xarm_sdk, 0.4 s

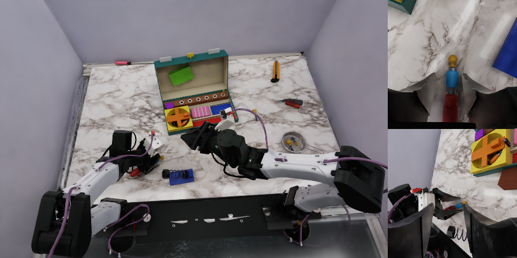R 233 43 175, 74 62 -27, 21 -59 -78, 51. L 219 194 20, 38 -63 -68, -85 -53 1, 45. Camera -127 40 890, 48 -1 -88, -5 -100 -2
right.set_servo_cartesian([232.6, 43.1, 175.5, -109.3, -34.6, -38.9])
right.set_gripper_position(485)
left.set_servo_cartesian([219.5, 193.9, 20.3, 179.3, -47.5, -57.7])
left.set_gripper_position(430)

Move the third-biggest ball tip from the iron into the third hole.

right.set_servo_cartesian([251.4, 46.7, 179.3, -110.9, -28.0, -47.8])
right.set_gripper_position(490)
left.set_servo_cartesian([219.4, 195.1, 21.0, 179.9, -47.4, -58.0])
left.set_gripper_position(436)
